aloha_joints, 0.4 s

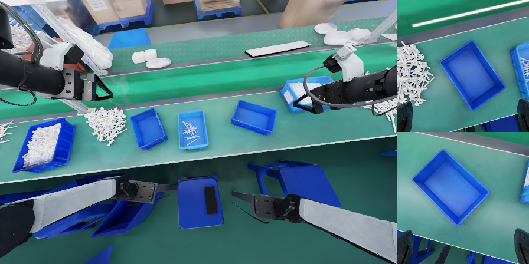R joints -12 85 90 -70 -21 -34, 337 -320 257, 45 27 -85, 46 -89 -4, 97. L joints 12 77 98 -85 7 11, 274 347 310, 46 -3 -89, -2 -100 2, 98. Camera 57 -7 562, 41 9 -91, 10 -99 -5
[0.208, 1.344, 1.717, -1.479, 0.124, 0.195, 0.99, -0.203, 1.483, 1.567, -1.226, -0.362, -0.594, 0.99]

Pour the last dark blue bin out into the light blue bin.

[0.208, 1.344, 1.717, -1.479, 0.124, 0.195, 1.00, -0.225, 1.351, 1.708, -1.463, -0.099, -0.207, 1.00]
